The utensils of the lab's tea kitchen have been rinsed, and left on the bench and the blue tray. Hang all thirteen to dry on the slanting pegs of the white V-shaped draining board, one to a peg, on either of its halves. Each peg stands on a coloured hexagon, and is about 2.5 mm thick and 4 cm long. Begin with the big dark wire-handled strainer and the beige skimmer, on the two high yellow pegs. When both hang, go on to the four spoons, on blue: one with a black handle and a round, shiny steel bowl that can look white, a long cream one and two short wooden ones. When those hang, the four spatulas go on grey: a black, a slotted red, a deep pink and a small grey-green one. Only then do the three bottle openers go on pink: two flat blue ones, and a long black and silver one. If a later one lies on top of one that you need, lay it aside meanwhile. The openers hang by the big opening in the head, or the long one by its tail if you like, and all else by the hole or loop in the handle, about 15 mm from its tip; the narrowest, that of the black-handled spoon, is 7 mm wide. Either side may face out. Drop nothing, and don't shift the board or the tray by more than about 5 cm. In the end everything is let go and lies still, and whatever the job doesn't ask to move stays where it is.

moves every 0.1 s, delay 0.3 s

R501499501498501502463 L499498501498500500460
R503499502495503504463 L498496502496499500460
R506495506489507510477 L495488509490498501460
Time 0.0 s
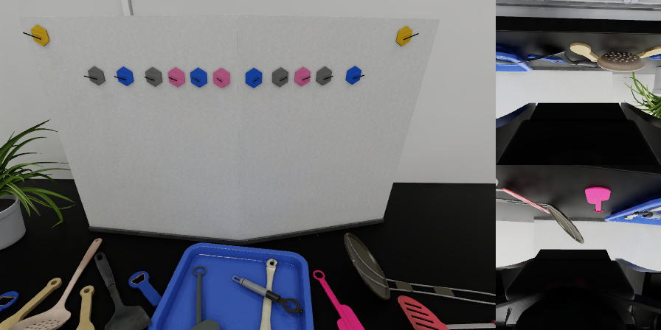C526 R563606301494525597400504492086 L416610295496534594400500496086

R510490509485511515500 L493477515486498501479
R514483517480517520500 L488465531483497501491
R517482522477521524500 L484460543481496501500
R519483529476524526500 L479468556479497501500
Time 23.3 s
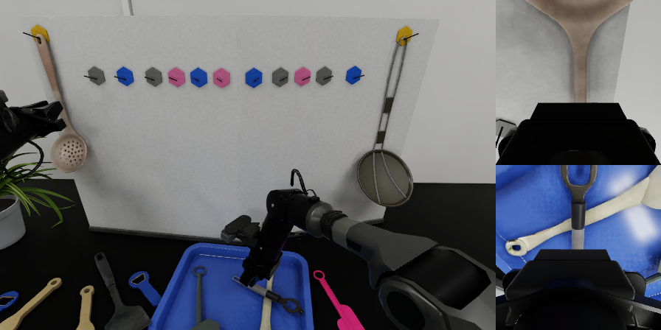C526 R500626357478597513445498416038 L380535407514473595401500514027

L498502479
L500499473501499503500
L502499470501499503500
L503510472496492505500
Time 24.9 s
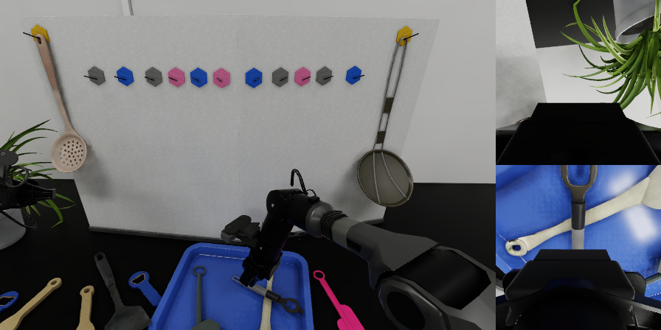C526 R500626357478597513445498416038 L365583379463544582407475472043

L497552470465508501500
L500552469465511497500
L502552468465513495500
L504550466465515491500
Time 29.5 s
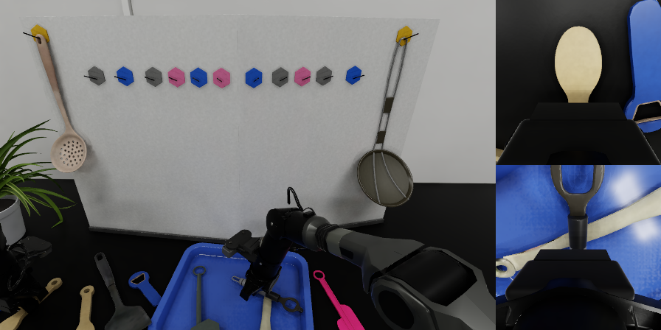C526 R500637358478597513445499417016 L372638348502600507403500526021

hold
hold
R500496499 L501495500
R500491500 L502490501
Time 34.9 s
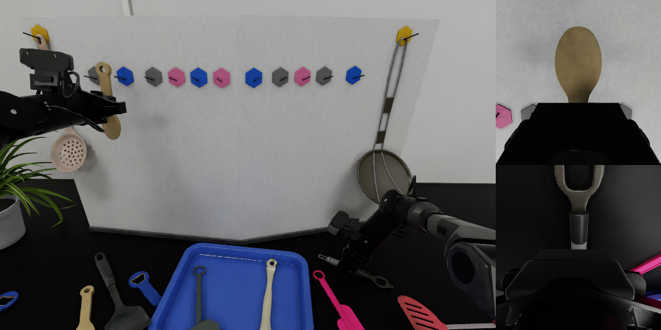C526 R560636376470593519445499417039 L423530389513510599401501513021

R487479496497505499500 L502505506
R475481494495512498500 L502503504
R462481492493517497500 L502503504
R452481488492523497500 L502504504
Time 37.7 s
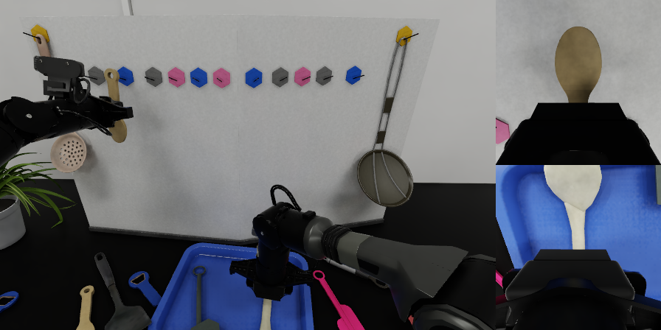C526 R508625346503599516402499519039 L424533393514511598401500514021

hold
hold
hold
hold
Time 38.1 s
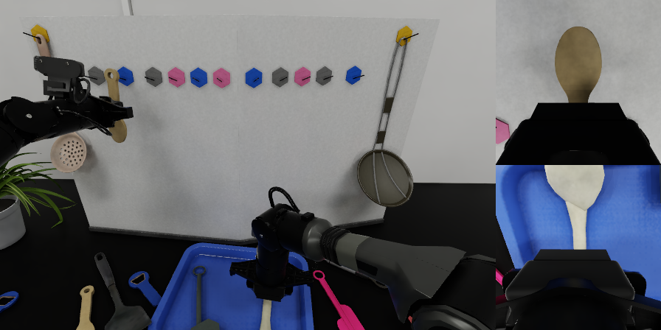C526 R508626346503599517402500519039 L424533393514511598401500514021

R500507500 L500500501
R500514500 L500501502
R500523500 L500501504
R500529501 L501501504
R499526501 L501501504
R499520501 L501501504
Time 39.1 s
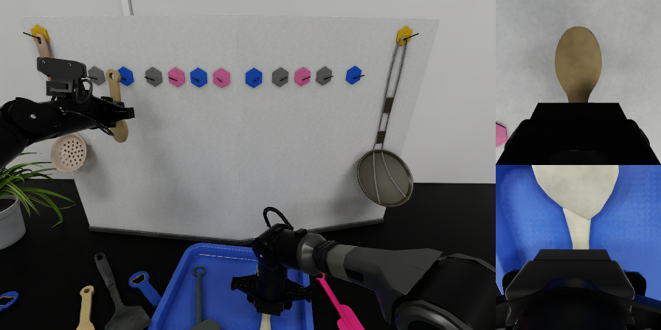C526 R508637346504599516402500519039 L424533395514511598401500514021

R500502500 L502501503
L502501503
R500502500499499500460 L503501503501501500490
R500502500499499500460 L503501503
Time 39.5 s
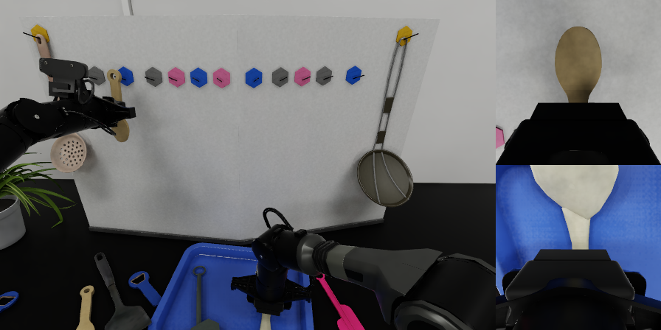C526 R508637346503599517402500519039 L424534396513510599401501513020

R500501499499499500475 L503500503
R500501499499500500482 L502500503
R500501499499500500482 L502500503
R500501499499500500482 L502499502
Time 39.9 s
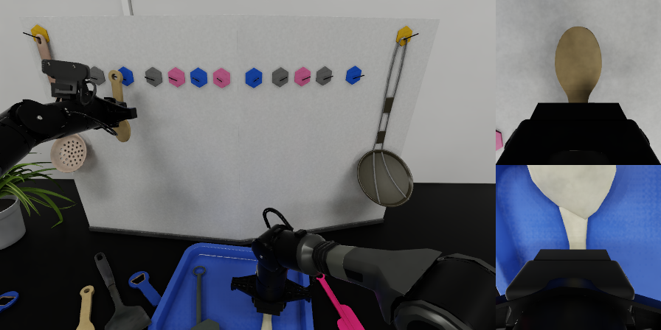C526 R508637346503599517402500519018 L424534398514510599401501514020

L502498500
L502498499
L502497499
L502497499
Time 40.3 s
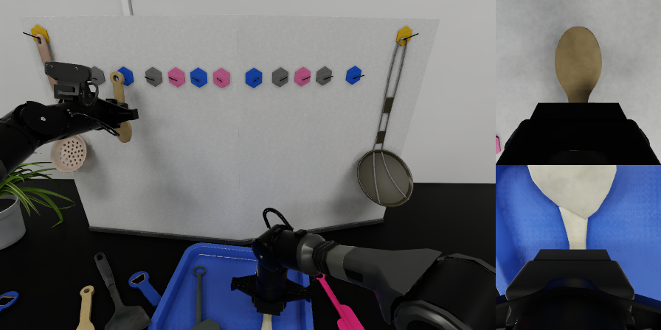C526 R508637346503598517402500518018 L424535399514510598401501514020

L502498499
L502499499
hold
hold
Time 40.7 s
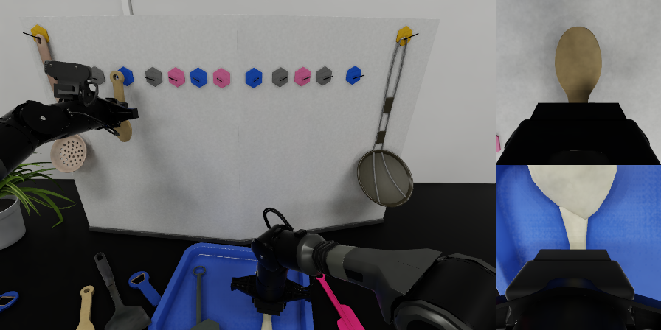C526 R508637346503599517402500518018 L424534399514509599401501514020

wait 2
R500495500 L501501503
R501489500 L501503506
R502477501501499501490 L502505507
R502465502503499502490 L502509508
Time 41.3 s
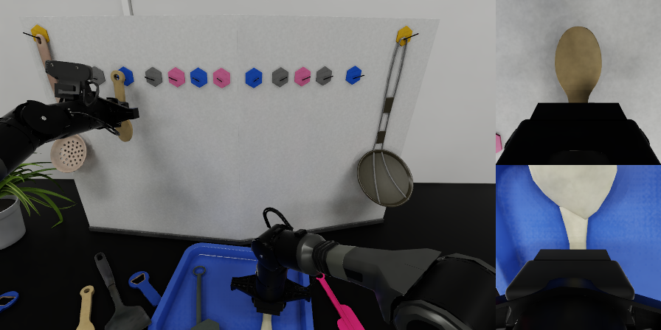C526 R508637346503599516402500518018 L425534399514509599401501514020

R500448511510494507490 L501508506
R498435518517490513490 L500505504
R494426527526485517490 L499501502
R492423533533483520490
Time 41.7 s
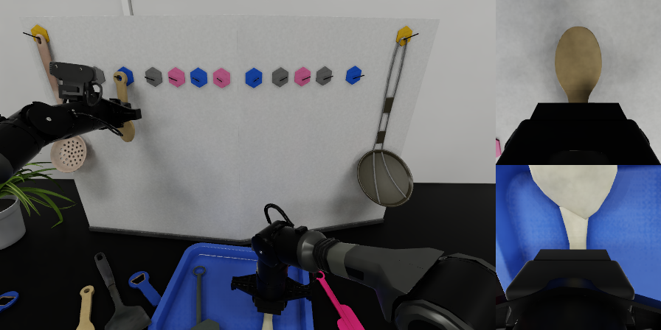C526 R508630346501599517401498515018 L425536401515510598401501515020

R490421535538483518490 L499500501500500500514
R490418536541483517490 L499500501500500500513
R491412535544486514490 L498500496500500500511
R493408534546488513490 L496501492
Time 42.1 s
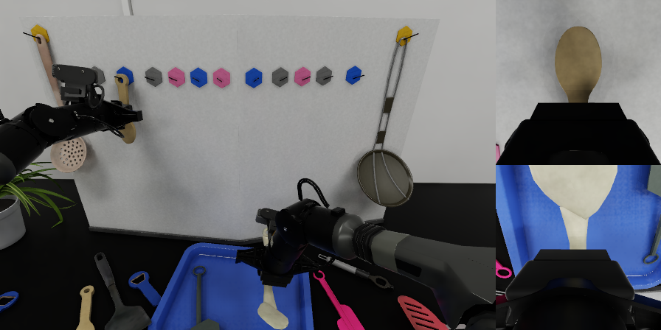C526 R507611354479589541402479494018 L425536401515510598401501515026

R495402532547492511490 L495501483
R498398530549494510490 L493498475
R501393526549497509490 L492501471498499499500
R505390523550500508490 L489506472496498498500
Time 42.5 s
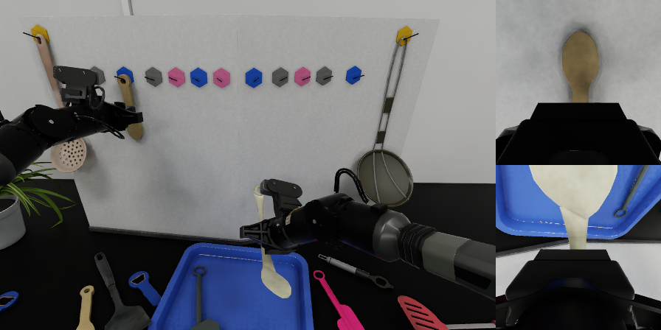C526 R505592363463565567407477471018 L426538398516511598401500516033

R507392517547502507490 L486527472489498496500
R507395513545504506490 L485546472482498494500
R507407509539505506490 L486565471475497492500
R507414507534505507490 L488576470471497492500
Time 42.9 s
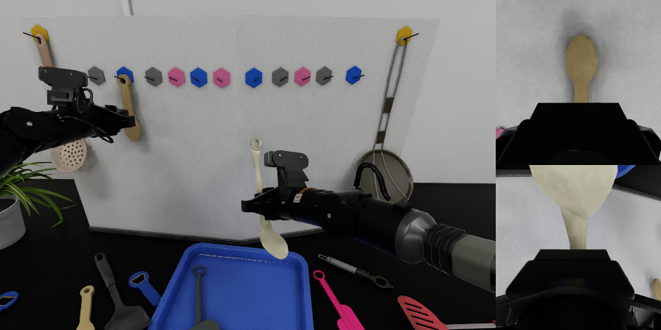C526 R504573370458537583409487460018 L424538390515514598401502515033

R505429511526505507490 L488582467468496492510
R502443515520504507490 L488583465468494492510
R501454516517504506490 L488582463467492492506
R502459515515504507490 L488581461467490493500
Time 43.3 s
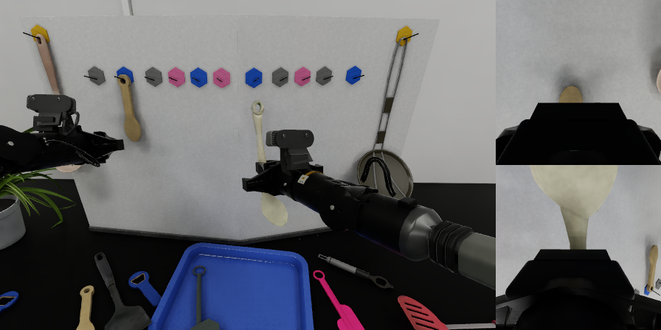C526 R504557375459514590409498459018 L419560379513541590401514507039

R505459509514504507490 L487580458467489494500
R508456503514504507490 L486581456467487496500
R510454499514503507490 L484580453467485498500
R510454498514503507490 L482580451467484500500
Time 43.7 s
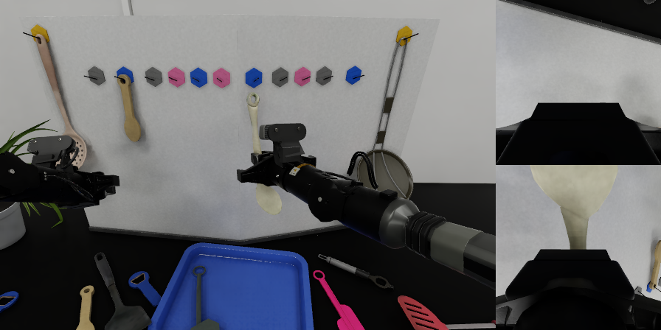C526 R502558380460513591409499459018 L417580369508564576402520494043

R510454498514503508490 L481581451467483503500
R509454498514503507490 L482583451468483505500
R509459498513503506490 L485581459472486506500
R507468497510502505490 L486577465476489506500
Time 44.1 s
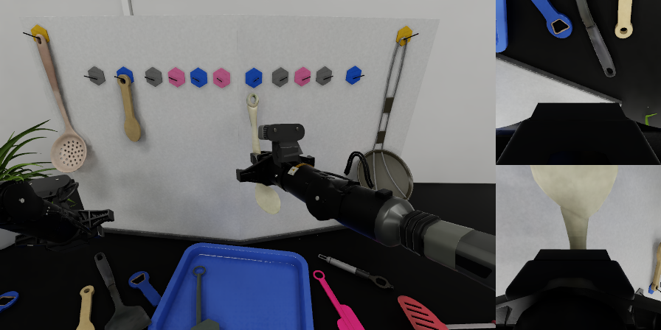C526 R502556380460510591408498460018 L411602354496585553406516468043

R505479498507502503490 L489561474482494505500
R502490499503501502490 L492547481487497504500
R500497500 L494532484489499503500
R500501500 L495524485490500503500
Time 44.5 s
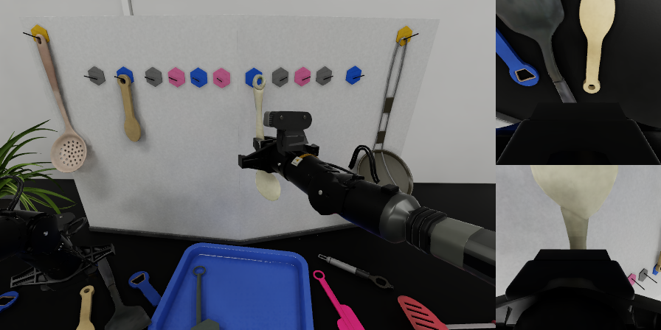C526 R504547380462500592408498462018 L408619348488592538410507456043

L495521484490500503500
R499502500 L495520483490500503500
L495520483490500503500
L495520482490500503500
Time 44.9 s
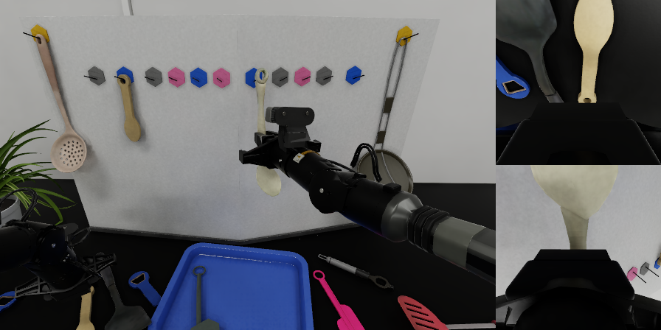C526 R504546380462499593407498462018 L408622348488592538411507455043

L496517484491500503500
L497511488493500502500
L498505493495500501500
L499502496
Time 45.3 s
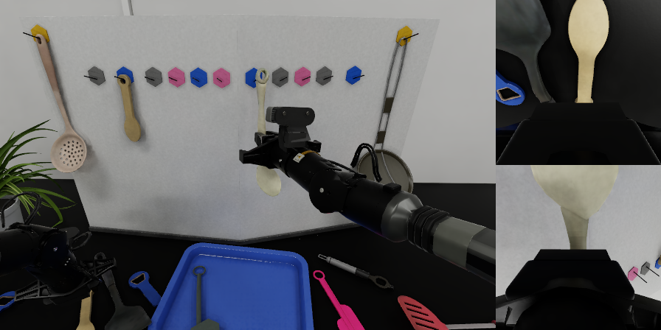C526 R504546380463499593407497463018 L407625346486593533411502455043

hold
hold
hold
hold
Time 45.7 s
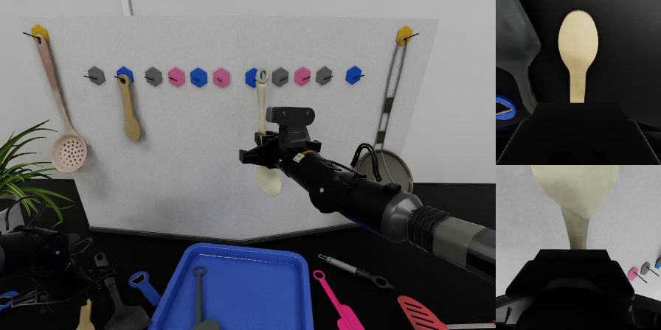C526 R504546380463499593407497463018 L406627344485594530411500455043

R499501503 L499506501
R498502506 L498513501
R497502509 L499522501
R496505512 L499528500
R497507512500501499490 L499526500
R498507511 L499521501
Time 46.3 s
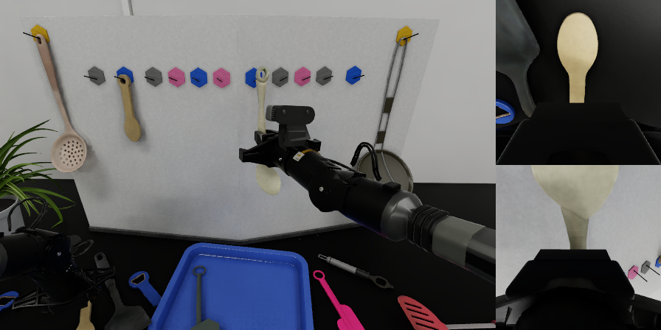C526 R504545381463498593407497462018 L406630344485595529410500456043

R500505508 L499512501
R501502505 L499505501
R502499503 L499502501
R502499502
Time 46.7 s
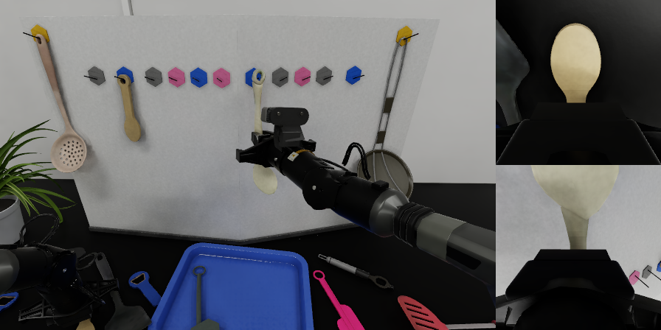C526 R502548384463499593407498463018 L406637344485595529410499456043

R502499502
R502500502
R502500502 L499501500501499499460
R502500502 L499501499500499499460
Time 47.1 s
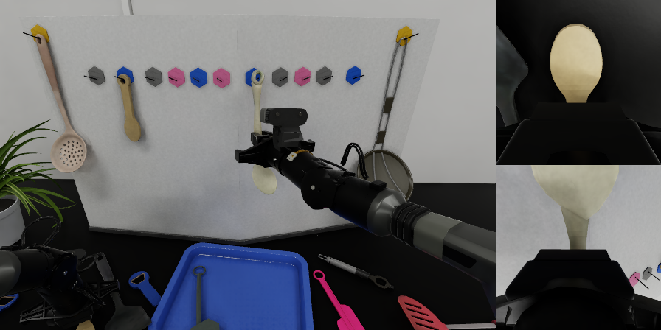C526 R502547384463499593407498463018 L406637344485594529410499456043

R502499502 L500501499500499500471
R502499501 L500500499500500500481
R501499500 L500501499500500500482
R501499500 L500501499499500500482
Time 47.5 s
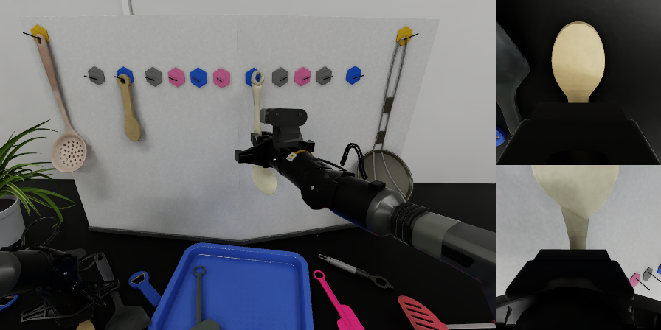C526 R503548384463499593407498463018 L407637344485594530410500456019

L500500499
hold
hold
hold
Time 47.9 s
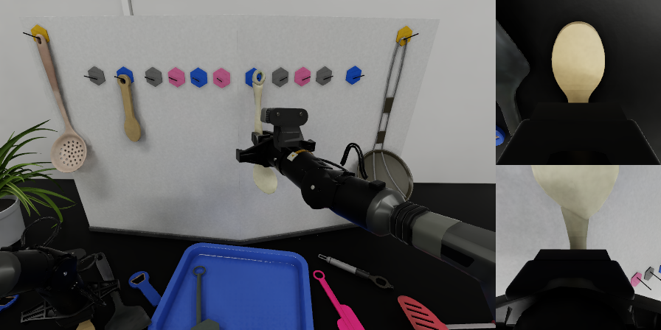C526 R503547385463499593407498463018 L407637344485594530410500456019

R499500501 L500495500
R499501502 L500490501
R499501503 L502476501501501500490
R499501504 L503463502
R499501504 L512447510508505498490
R499502504 L519436517513509496490
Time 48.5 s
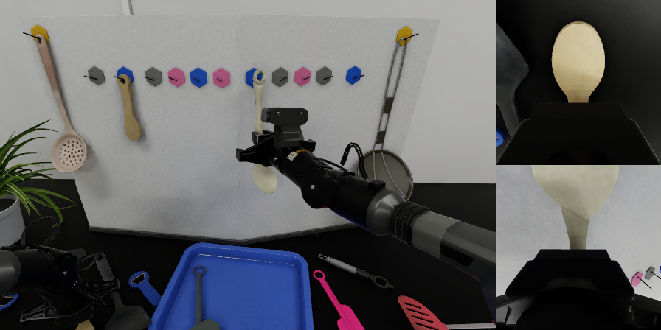C526 R503547385463499593407497463018 L406635343485595528410499456019

R498502504 L531430525521515495490
R498502504 L540427531526519495490
R498502504 L546426535530520496490
R499501504 L548424539533520497490
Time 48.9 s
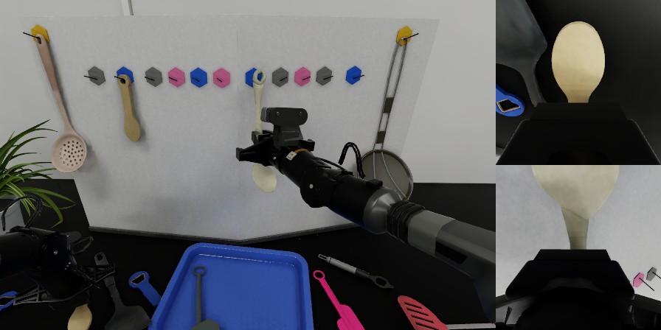C526 R503548386463498593407497463018 L410621346490592538408506462019

R499501504 L547420540536519498490
R499502504 L546416539538518499490
R498502503 L544411536539516499490
R498502503500500500490 L543406534541514499490
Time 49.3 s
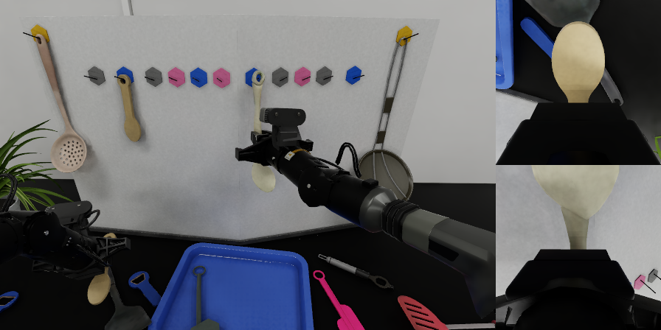C526 R503548388464498593407497464018 L426601356507577563402517490019

R498502503 L541401530542511500490
R499501502 L539397527543509500490
L536393523543506500490
R500498500 L533390519543504500490
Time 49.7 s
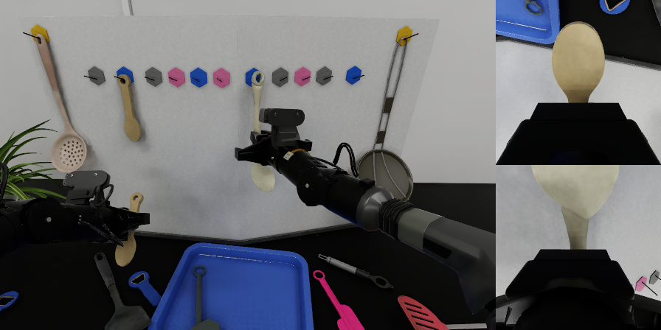C526 R502549389464499593407497464018 L440581364520553583402516513019

R500497500 L532389516543501499490
R500497500 L532390514542499499490
R500498500 L531402514537497498490
L527414513533495497490
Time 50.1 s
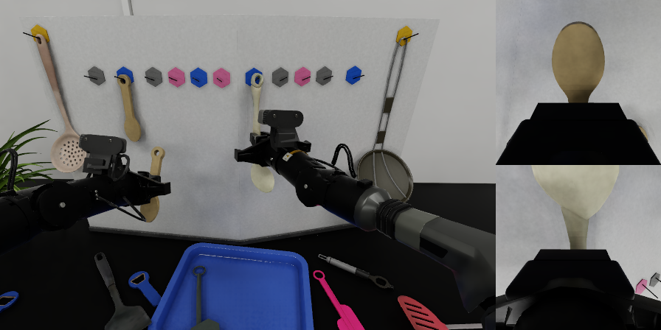C526 R502549389464499593407497464018 L451559370527525593404508525019

L520434515525495496490
L516449516519495496490
L509461513514496496490
L505466510512497496490
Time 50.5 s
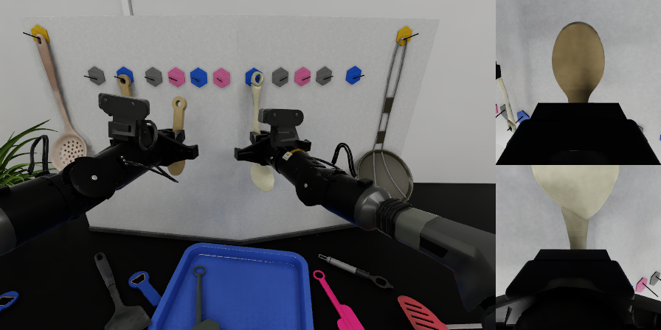C526 R502549389464498593407497464018 L464539376529498596404500529019

L498467503511497495490
L495466497510496496490
L493465493510496496490
L492463492511496496490
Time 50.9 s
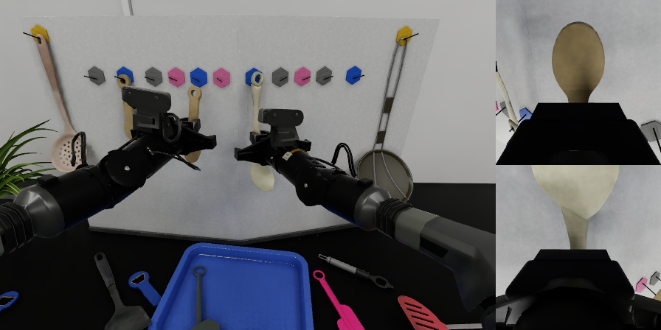C526 R502549389464498593407497464018 L469539382529495596404499529019

L492464493510497495490
L492464493510497496490
L493469493509497497490
L495478494506498498490
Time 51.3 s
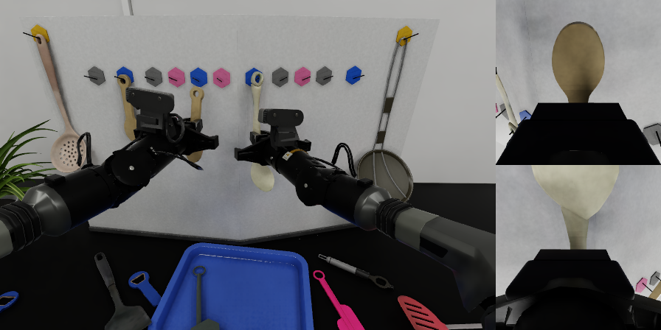C526 R502549389464498593407497464018 L469537383528492596404499528019

L497487495504499499490
L499493497
L500498499
hold
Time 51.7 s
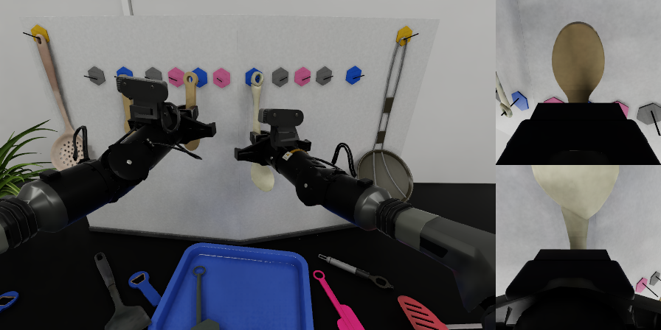C526 R502549389464498593407497464018 L467531382525485596403500526019

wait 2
R499501503 L500502504
R498503506 L499502508500499500490
R498506508 L499503512
R498508508499500499490 L499508515
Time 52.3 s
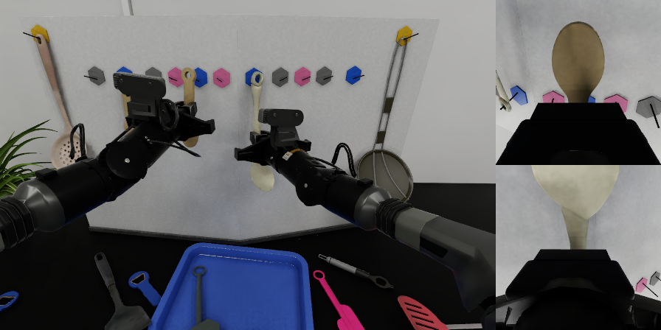C526 R502549390464498593407497464018 L467529381525484595403500526019

R499506505 L499511516
R500503502 L499512514
L498510510
L497508507
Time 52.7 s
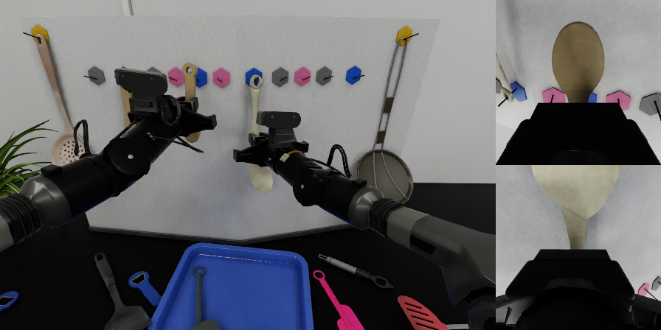C526 R501551392464499593407497464018 L468529384525483595403500526019

R500501500500500500516 L497507506
R500500500500500500516 L497507506
R500501500500500500513 L497507506
L498507505
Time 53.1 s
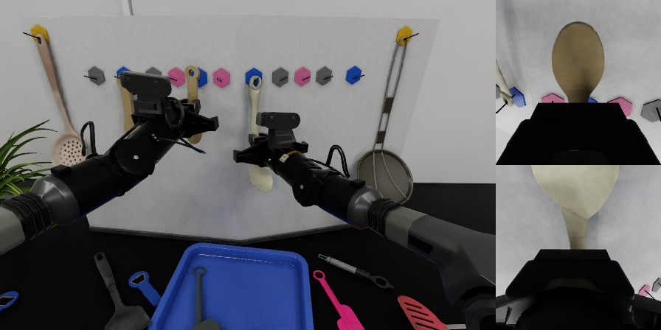C526 R501551392464499593407498464020 L468529385525483595403500526019

L500505503
L501502501
hold
R501502494
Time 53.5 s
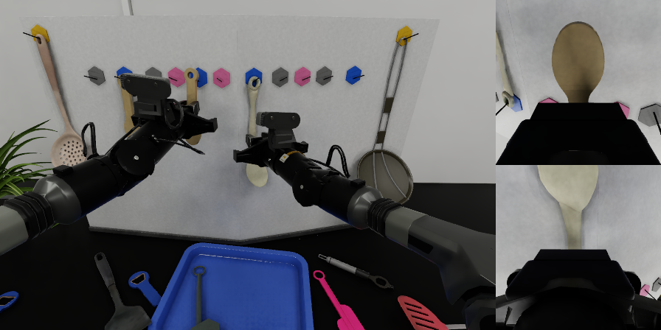C526 R501551392464499593407498464032 L468531386525484596403500525019

R502502489
R506503478
R510500469
R522503465497501501500
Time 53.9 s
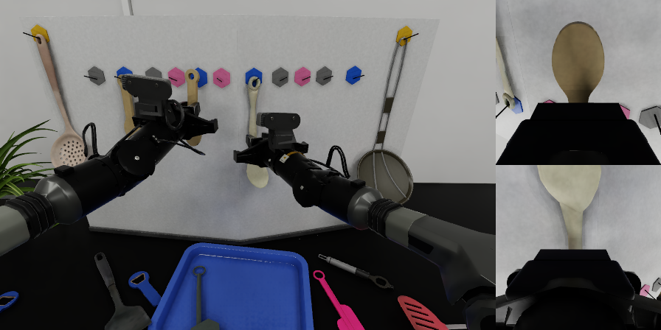C526 R502552391464499593407498464032 L468531386525484596403500525019

R532508464494502501500
R549520471487505502500
R564531478482508503500
R572542486477511504500
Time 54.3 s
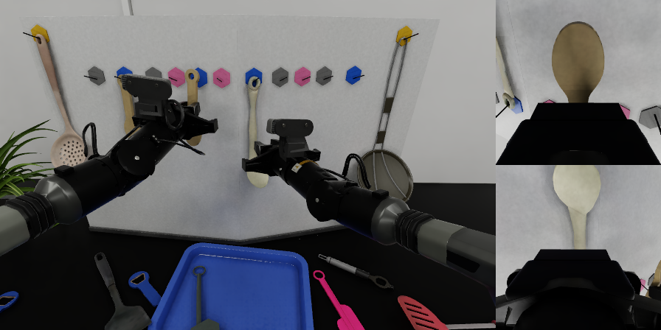C526 R509552381465501594406497465032 L468531386525484596403500525019

R573549490474513505500
R572552492472515505500
R571554492472516506500
R571554489472518508500
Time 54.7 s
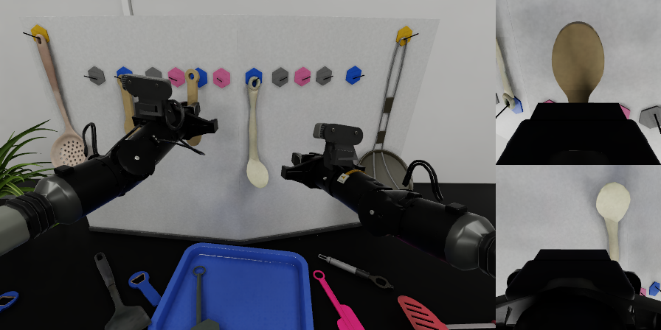C526 R532559374477517596403486479032 L468531386525484596403500525019

R570554487472520510500
R571554484472522510508
R571554482472522510508
R570553477473524511500
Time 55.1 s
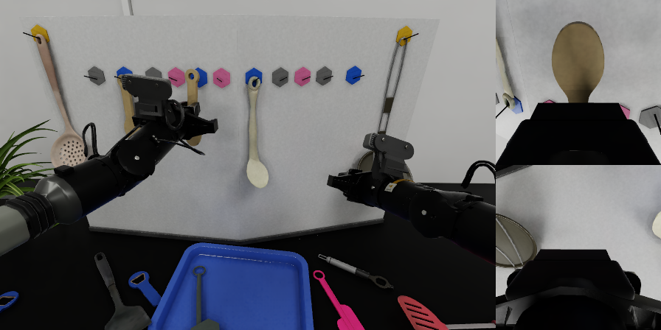C526 R557571370494540592403474504032 L468531386525484596403500525019

R569552474474525511500
R567549470475526512500
R567547467475527512500
R565548464475528512500
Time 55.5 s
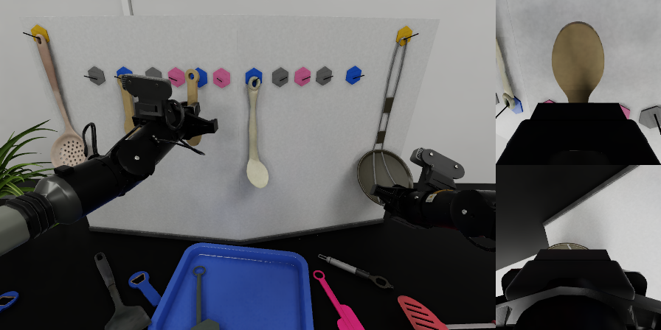C526 R581583363511561578413468537040 L468531386525484596403500525019

R563549460475529513500
R560550456475530513500
R558549452475531514500
R556549448476532514500
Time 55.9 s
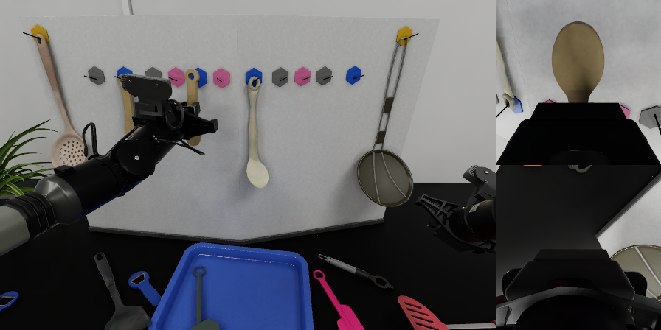C526 R603592352525576559434469568040 L468531386525484596403500525019

R554549445476533514500
R550552443476533513500
R546554441476533513500
R537556446478529512500
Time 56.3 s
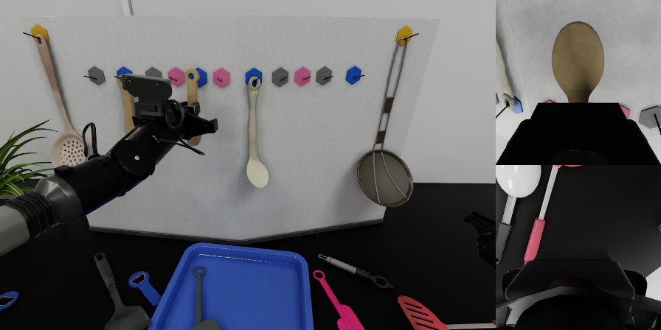C526 R626603336532589531471478593040 L468531386525484596403500525019

R529556451480524511500
R515549464484516509500
R505542473486509507500
R497530481489504506500
